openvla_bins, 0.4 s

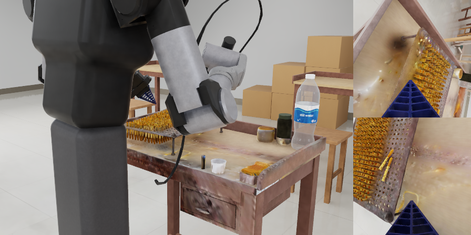R 77 20 1255, -17 58 80, 85 49 -18, 0. L -92 -64 1571, 67 64 38, 74 -62 -26, 0. Camera 419, 0 -97 -23

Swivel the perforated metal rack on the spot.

118 131 133 129 123 134 0 125 130 133 118 122 123 0
